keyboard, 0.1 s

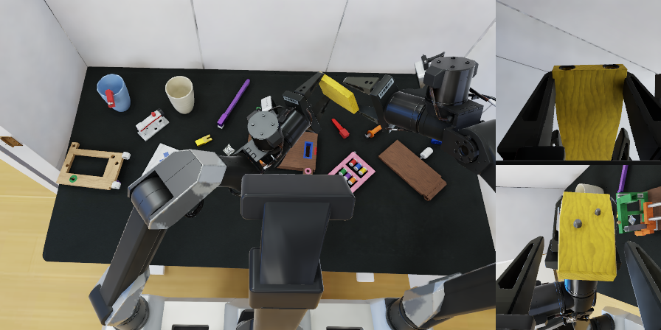R 200 589 394, -62 49 62, 46 86 -22, 72. L 152 632 444, 64 -14 76, -46 -86 22, 56. Camera 968, -1 92 39, 100 1 0

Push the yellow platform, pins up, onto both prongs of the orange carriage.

R> a3 f3 w2 L> x40
